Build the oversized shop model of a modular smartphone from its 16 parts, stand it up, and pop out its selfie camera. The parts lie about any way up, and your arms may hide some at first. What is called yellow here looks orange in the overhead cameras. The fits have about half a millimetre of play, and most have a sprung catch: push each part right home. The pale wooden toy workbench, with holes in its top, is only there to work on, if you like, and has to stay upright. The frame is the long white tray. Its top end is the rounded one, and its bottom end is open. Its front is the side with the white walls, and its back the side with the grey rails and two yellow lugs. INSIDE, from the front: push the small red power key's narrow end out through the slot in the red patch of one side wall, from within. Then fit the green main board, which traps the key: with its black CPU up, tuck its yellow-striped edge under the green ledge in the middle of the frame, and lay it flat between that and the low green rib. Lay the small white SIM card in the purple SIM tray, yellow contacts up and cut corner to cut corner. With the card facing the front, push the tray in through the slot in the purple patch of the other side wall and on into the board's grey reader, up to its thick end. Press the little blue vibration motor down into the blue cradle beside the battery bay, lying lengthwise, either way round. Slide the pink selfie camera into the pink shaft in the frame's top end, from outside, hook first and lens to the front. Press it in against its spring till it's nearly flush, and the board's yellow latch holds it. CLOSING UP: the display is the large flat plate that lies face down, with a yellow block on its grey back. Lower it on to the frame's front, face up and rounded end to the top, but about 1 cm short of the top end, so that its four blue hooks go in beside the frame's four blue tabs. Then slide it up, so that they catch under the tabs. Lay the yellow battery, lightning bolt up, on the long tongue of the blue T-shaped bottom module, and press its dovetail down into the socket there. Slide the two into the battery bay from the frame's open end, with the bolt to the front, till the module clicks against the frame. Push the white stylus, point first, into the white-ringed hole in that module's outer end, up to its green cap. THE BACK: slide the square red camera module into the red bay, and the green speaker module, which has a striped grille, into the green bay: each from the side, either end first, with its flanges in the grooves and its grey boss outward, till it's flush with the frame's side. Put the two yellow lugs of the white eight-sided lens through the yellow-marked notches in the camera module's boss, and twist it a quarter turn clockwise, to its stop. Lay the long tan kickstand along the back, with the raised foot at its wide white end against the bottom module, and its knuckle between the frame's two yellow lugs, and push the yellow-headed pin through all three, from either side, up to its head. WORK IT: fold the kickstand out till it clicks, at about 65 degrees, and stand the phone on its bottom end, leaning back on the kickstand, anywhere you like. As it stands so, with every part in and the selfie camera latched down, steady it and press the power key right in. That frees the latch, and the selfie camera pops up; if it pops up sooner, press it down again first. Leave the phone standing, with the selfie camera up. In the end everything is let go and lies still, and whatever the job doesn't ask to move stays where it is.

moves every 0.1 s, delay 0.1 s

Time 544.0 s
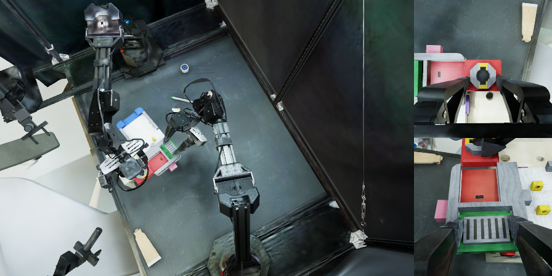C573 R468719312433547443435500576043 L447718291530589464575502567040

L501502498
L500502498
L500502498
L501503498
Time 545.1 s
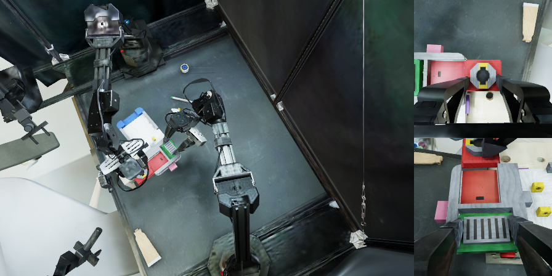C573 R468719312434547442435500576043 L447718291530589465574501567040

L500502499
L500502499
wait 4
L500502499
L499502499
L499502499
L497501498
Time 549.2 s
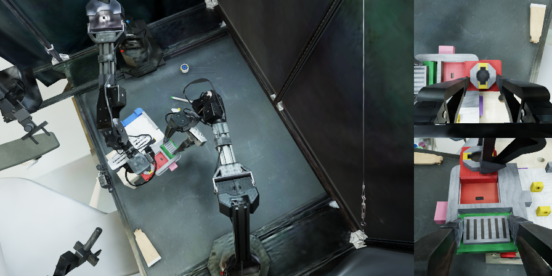C573 R468719312433547442434500576043 L452719295530589465574501567040

L510499510
L510501511
L511500510
L508500508
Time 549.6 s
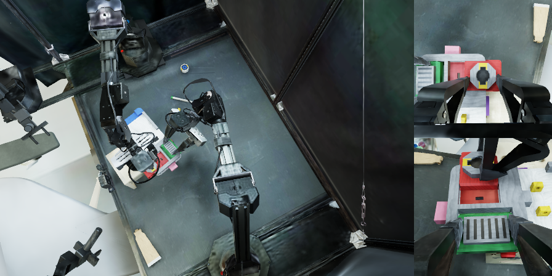C573 R468719312434547442434500576043 L454719296530589465574501567040

L506500507
L505501506
L505501506
L504501505
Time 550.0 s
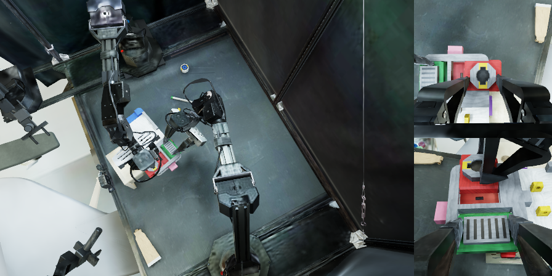C573 R468719312434547442434500576043 L455719297530589465574501567040

L505500505
L504500505
L502499503
L502500503
L502500503
L503500503
L502500503
L502501503
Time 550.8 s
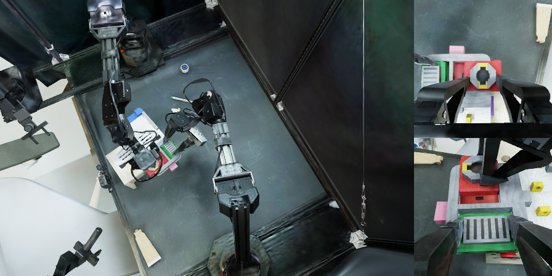C573 R468719312434547442434500576043 L456719298530589465574501567040

L501501502
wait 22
R499501500 L500500500
R499500499 L501500501
R498500498 L503500502
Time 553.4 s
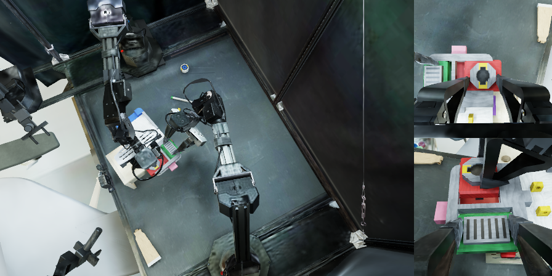C573 R468719312434547442434500576043 L456719298530589465574501567040

R497500497 L505501504
R496500496 L506500506
R495500495 L508500507
R493500494 L508501506
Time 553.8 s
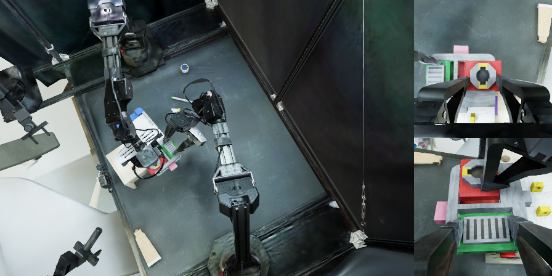C573 R468719312433547443435500576043 L457719299530589465574502567040

R493499493 L506500505
R493500494 L504501503
R493500493 L504501503
R494500494 L503500501
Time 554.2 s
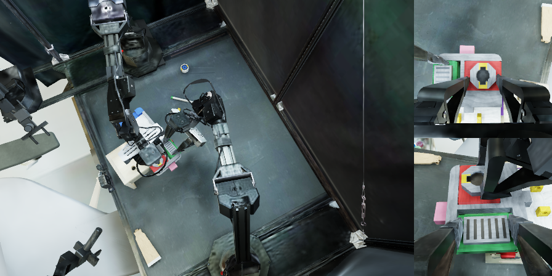C573 R467719312433548443435500576043 L459719301530589465574502567040

R493500494 L503500501
R493500494 L503500501
R493499494 L503500501
R493499494 L503500501
R493500494 L503500502
R493500493 L503500501
R494500495 L503501501
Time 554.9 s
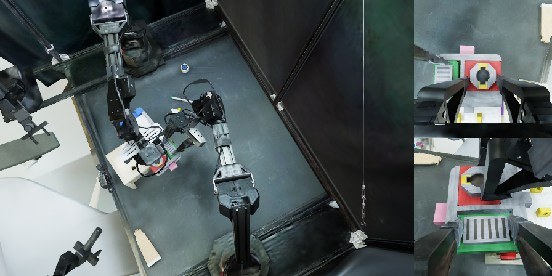C573 R467719311433548443435500576043 L459719301530589465574502567040

R495500495 L502500501
R496500496 L503501501
R496500496 L503501501
R495499495 L503501501
R496500496 L503500502
R495500495 L503501502
R496500496 L503500501
R496500496 L503500502
R495500496 L503500501
R496500495 L503501501
R496499496 L503500501
R495500496 L503500501
R496499496 L503500501
R496500495 L503500501
R495500495 L503500501
R495500495 L503500502
R495499495498498501490 L504501502
R493499494498498501490 L504500502
R493501494498498501490 L505500503
R495500495 L505501503
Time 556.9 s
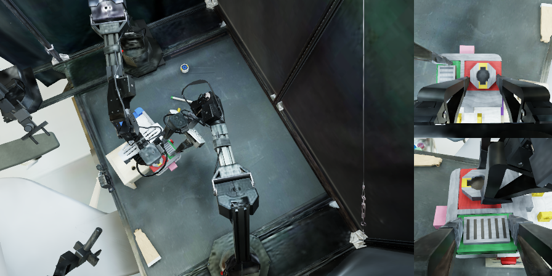C573 R466719311433547443435500576043 L459719301530589465574502567040

R495500495 L505502503
R495500496 L505501502
R495500495 L505501503
R495500496 L504501502
R495500495 L504501502
R495500496 L505501502
R495500495 L504501502
R495500495 L504500502
R495500495 L505501502
R495500495 L505501502
R495500495 L505501502
R495500495 L504501503
R495501495 L504500502
R495500495 L504501502
R495500495 L504500502
R495500495 L504500502
R495500495 L505500502
R495501495 L504501502
R495500496 L504500502
R495500495 L504500502
R495500495 L505501502
R495500495 L504500502
R496500497 L506500503
R498500499 L507500505
R500500502 L509501508
R503500505 L512500511
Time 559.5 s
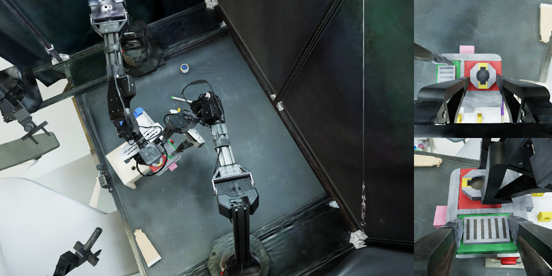C573 R466719311433547442435500576043 L459719301529588464574503567040

R505500508 L512502513
R506501507 L513501513
R506500506 L513500511
R507501505 L513500510
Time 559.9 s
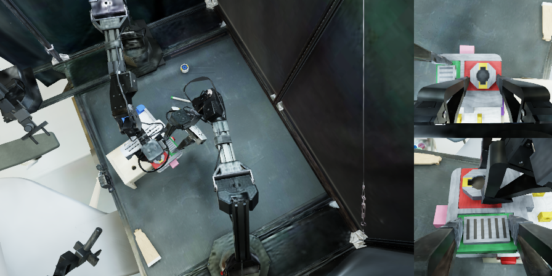C573 R468719314433546442434500575043 L460719304529589464575503566040

R506500505 L512500510
R507500506 L513501510
R506501504 L512501509
R505501503 L510501507
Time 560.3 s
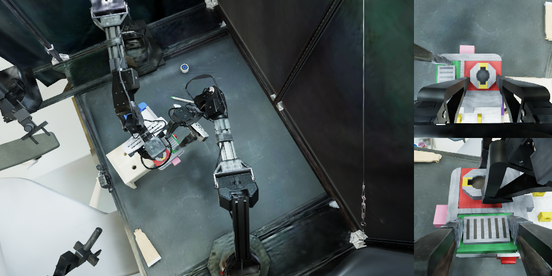C573 R469719316433546442434500575043 L462719306529589464575503566040

R505501503 L511501507
R504500502 L509502506
R503500500 L508501505
R502500500 L509501504
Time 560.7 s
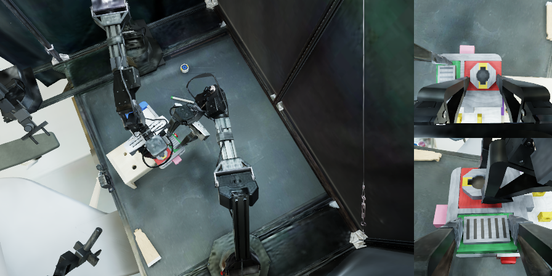C573 R470719316433546441434500575043 L462718307529589464575503567040

R502500500 L509502504
R503500500 L508501504
R503500500 L508501504
R503500500 L508501504
R502500500 L508501504
R503499500 L508501504
R503500500 L508501504
R502501500 L508501504
R502500500 L508501504
R502500500 L508501504
R502500500 L508501504
R502500500 L508501504
R502499500 L508502504
R502500500 L507501504
R502500500 L507502504
R502500500 L508501504
R503500500 L508501504
R502500500 L508502504
R502499500 L508501504
R502499500 L507501503502499499514
R502500499 L505501503502499499511
R502500500 L504500502502499499509
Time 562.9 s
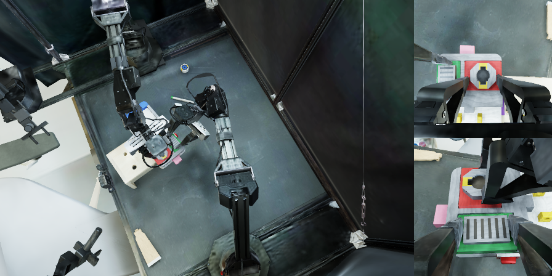C573 R470719317433546441434500575043 L463719307529589464574502567046

R503500500 L499498498
R503500500 L496491498
R502500500 L494484499
R502500500 L484476506501502500500
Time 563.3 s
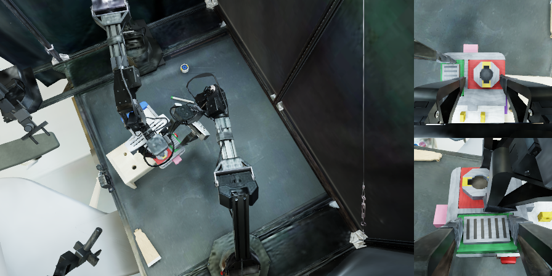C573 R470719317433546441434500575043 L463718308530589466574501567051

R502500500 L475471513502503502500
L469471520503506503504
R502500500 L463477521503508504500
L459482523504510504500
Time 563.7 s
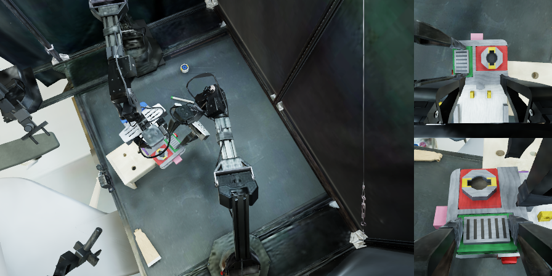C573 R470719316433546441434500575043 L459710316527592471575498566053

R503500500 L467490513503508503500
R502500500 L480495517503508502500
R502500500 L489497525504509501500
R503500500 L495496529504508501500
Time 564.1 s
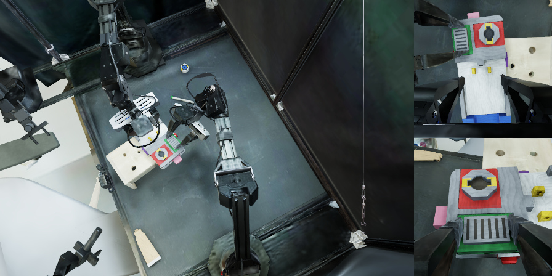C573 R470719316433546441434500575043 L453707325523594475580496559054

R502500500 L500497531504507501500
R503500500 L502501533505508501500
R502500500 L503501533505508501500
L500501520503505501500
